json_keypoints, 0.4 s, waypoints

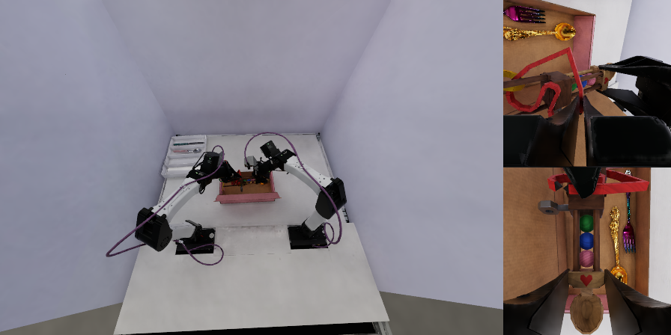R 257 -30 184, -2 68 -73, 100 -1 -4, 40. L 263 63 206, 44 -68 -59, 10 -61 78, 4. Camera -167 16 957, 54 -3 -84, -3 -100 1
{"right": {"points": [259.5, -111.3, 272.0, 227.1, -29.2, 185.3, 287.2, -29.8, 183.1]}, "left": {"points": [209.7, 144.1, 276.7, 263.7, 55.3, 215.6, 261.3, 69.8, 197.0]}}

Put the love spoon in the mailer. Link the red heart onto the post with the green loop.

{"right": {"points": [256.7, -117.2, 284.8, 249.0, -46.4, 187.7, 269.0, -45.9, 188.6]}, "left": {"points": [209.3, 136.1, 259.2, 276.0, 49.6, 208.6, 274.8, 60.7, 192.0]}}
